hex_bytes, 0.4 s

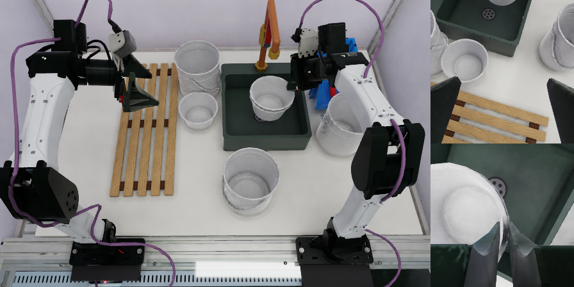R 210 757 609, -41 73 55, 90 20 40, 8. L -163 625 498, 91 34 23, 28 -9 -96, 87. Camera 943, -1 88 48, 100 1 0

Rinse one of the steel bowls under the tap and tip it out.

81B84788C7F97DF801FFF800800800800800800000
